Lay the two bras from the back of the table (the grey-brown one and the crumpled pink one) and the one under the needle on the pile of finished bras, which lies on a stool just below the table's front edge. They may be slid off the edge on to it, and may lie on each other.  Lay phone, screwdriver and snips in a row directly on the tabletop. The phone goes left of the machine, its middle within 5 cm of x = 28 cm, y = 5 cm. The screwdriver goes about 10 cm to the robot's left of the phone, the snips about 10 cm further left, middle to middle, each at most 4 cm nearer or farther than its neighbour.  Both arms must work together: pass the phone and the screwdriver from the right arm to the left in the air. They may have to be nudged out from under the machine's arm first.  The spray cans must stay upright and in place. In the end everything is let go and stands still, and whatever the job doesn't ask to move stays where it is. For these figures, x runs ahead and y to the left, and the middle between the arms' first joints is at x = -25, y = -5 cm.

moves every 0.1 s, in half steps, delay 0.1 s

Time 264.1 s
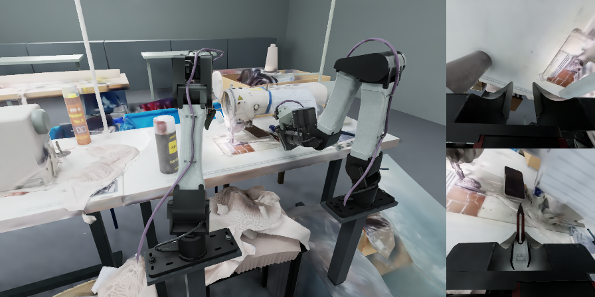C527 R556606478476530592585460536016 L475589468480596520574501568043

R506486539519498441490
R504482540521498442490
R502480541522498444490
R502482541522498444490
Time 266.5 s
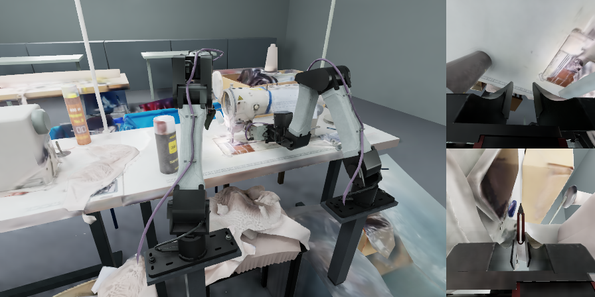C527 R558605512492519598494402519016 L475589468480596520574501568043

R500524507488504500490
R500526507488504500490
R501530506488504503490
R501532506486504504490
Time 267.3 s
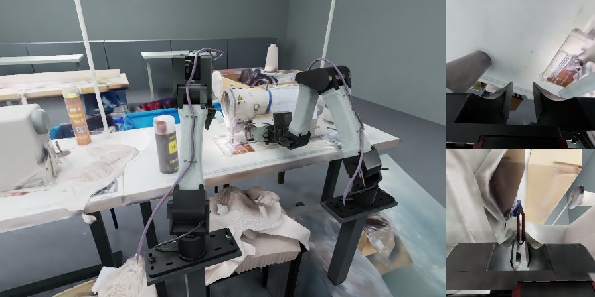C527 R559608512493524597494403523016 L475589468480596520574501568043

R496518505492502503490
R496518505492502503490
R498516504494502501490
R498514501
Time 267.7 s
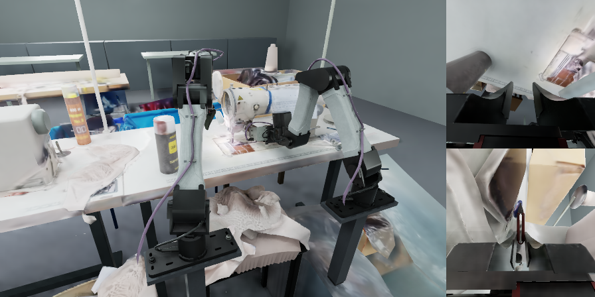C527 R559609513493525597496403525016 L475589468480596520574501568043

R500514500
R499508498
hold
hold
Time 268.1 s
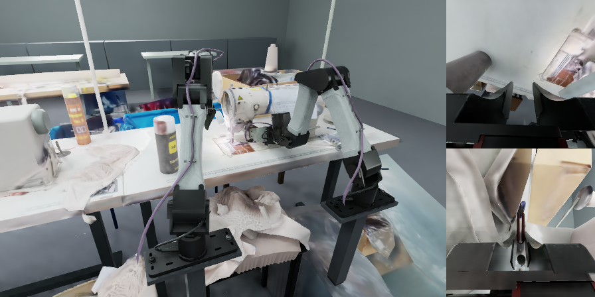C527 R559611513493528596496404527016 L475589468480596520574501568043

R500496500
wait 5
R495498503501492502490
R490496504501486502490
R483496506501474502490
R479496508502464503490
R477494500503458501490
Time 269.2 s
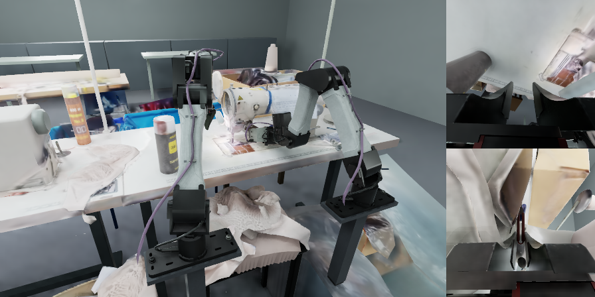C527 R557611514489528595496404528016 L475589468480596520574501568043

R474492488504454500490
R469492477504462500490
R465490470504470500490
R463490467504478500490
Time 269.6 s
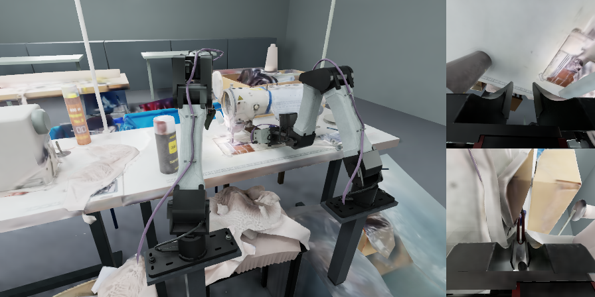C527 R556612514473528592493404527016 L475589468480596520574501568043

R461490463503482498490
R455488462502482499490
R453488459502482499490
R457488458502486499490
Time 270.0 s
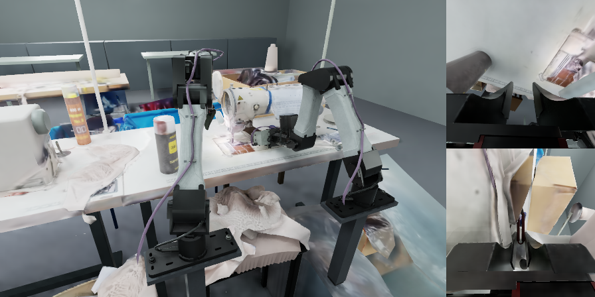C527 R554612511470527591492404526016 L475589468480596520574501568043

R460488459502488499490
R463488460502492499490
R466488457502494499490
R471488461
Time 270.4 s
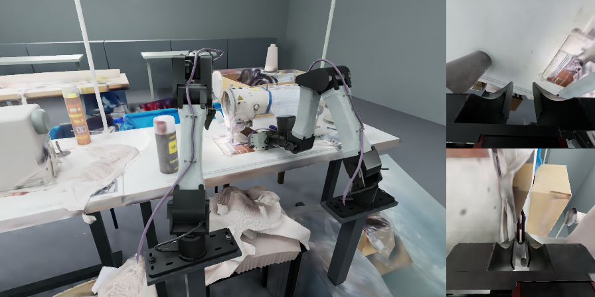C527 R549612507468527591491404525016 L475589468480596520574501568043

R476488465
R484488475
R489488479
R496482479500496504490
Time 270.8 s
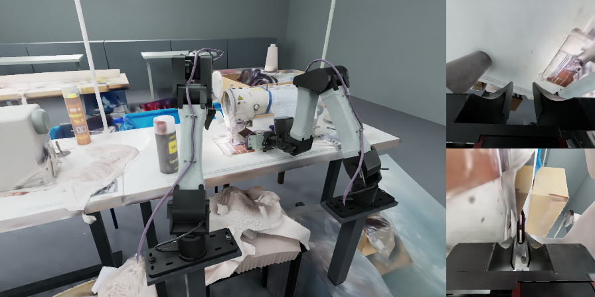C527 R547612504468527591489404525016 L475589468480596520574501568043

R504476476500496507490
R511468469500498512490
R516462466501498516490
R516458457495502529490
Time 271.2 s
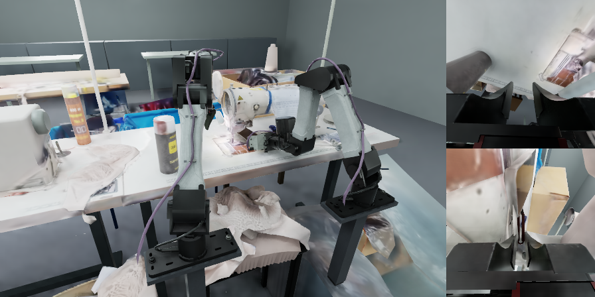C527 R549612501468528590491404527016 L475589468480596520574501568043

R513458449489506540490
R511458441486508549490
R512468436480510550490
R511482434475510551490
